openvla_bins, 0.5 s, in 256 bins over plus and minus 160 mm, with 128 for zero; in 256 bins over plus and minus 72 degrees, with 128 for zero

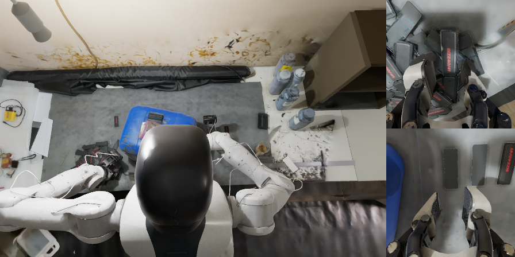R 103 48 1348, -5 -6 100, 99 -10 4, 33. L -427 228 1320, 13 7 99, 76 64 -15, 34. Camera 1351, 1 -31 -95

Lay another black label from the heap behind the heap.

132 139 97 128 128 128 72 128 128 130 128 128 128 73
